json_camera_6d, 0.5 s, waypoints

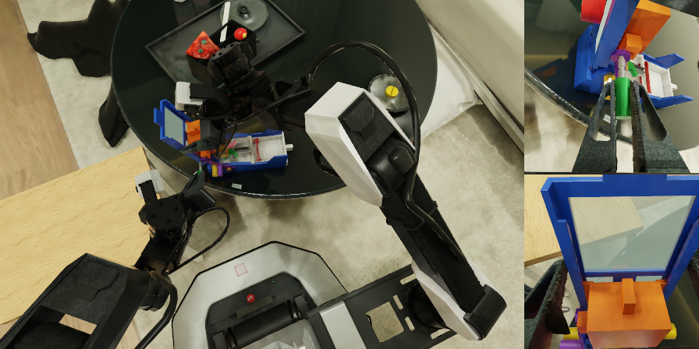R -157 -92 647, -86 26 44, -11 -93 34, 84. L -131 5 665, 18 -72 67, 81 -28 -52, 13. Camera 742, 0 -34 -94
{"right": {"position": [-0.157, -0.092, 0.647], "rotation": [-0.499, -0.241, -0.832, -0.112, -0.935, 0.337], "gripper": 0.084}, "left": {"position": [-0.131, 0.005, 0.665], "rotation": [-0.560, -0.634, -0.533, 0.809, -0.281, -0.516], "gripper": 0.013}}

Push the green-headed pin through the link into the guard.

{"right": {"position": [-0.157, -0.092, 0.647], "rotation": [-0.498, -0.241, -0.833, -0.111, -0.935, 0.337], "gripper": 0.071}, "left": {"position": [-0.128, 0.006, 0.668], "rotation": [-0.583, -0.627, -0.517, 0.788, -0.281, -0.548], "gripper": 0.000}}
